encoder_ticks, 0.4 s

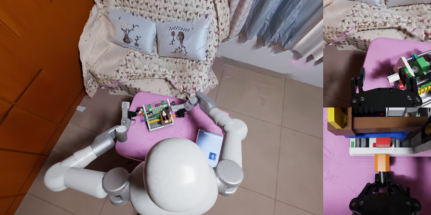R joints 64 25 -97 -47 26 -4 59, 467 -108 26, -11 49 -86, 98 20 -1, 14. L joints -57 72 86 -124 -90 9 45, 468 230 219, 81 -11 -57, -14 -99 -1, 69. Camera 46 33 1262, 37 -1 -93, -7 -100 -2
2777,2329,940,1508,2346,2002,2717,14,1403,2867,3030,633,1022,2148,2565,69

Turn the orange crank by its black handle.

2779,2376,939,1423,2343,2034,2696,0,1403,2867,3030,633,1022,2148,2565,69
